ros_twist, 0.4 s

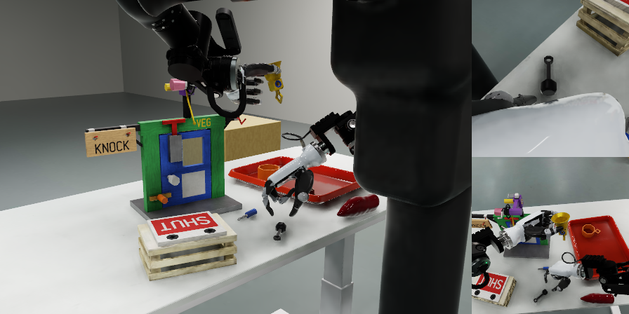R 281 16 32, -44 62 -64, 81 58 0, 34, tips -29 103 192, -36 166 215, -42 112 160, -63 117 152, -84 123 145. L 372 -38 329, -20 -95 22, 94 -25 -22, 37, tips 22 115 189, 23 188 198, 32 129 148, 54 134 141, 75 138 136. Camera -334 658 391, 74 -62 -25, -64 -77 0

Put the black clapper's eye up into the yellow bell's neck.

right_twist: {linear: {x: -0.028, y: 0.040, z: -0.040}, angular: {x: 0.00, y: 0.00, z: 0.00}}
right_gripper: {position: 0.039}
right_thumb: {thumb_x: 0.000, thumb_y: 0.000, thumb_z: 0.000}
right_index: {index_x: 0.000, index_y: 0.000, index_z: 0.000}
right_middle: {middle_x: 0.000, middle_y: 0.000, middle_z: 0.000}
right_ring: {ring_x: 0.000, ring_y: 0.000, ring_z: 0.000}
right_little: {little_x: 0.000, little_y: 0.000, little_z: 0.000}
left_twist: {linear: {x: 0.000, y: 0.000, z: 0.000}, angular: {x: 0.00, y: 0.00, z: 0.00}}
left_gripper: {position: 0.000}
left_thumb: {thumb_x: 0.000, thumb_y: 0.000, thumb_z: 0.000}
left_index: {index_x: 0.000, index_y: 0.000, index_z: 0.000}
left_middle: {middle_x: 0.000, middle_y: 0.000, middle_z: 0.000}
left_ring: {ring_x: 0.000, ring_y: 0.000, ring_z: 0.000}
left_little: {little_x: 0.000, little_y: 0.000, little_z: 0.000}
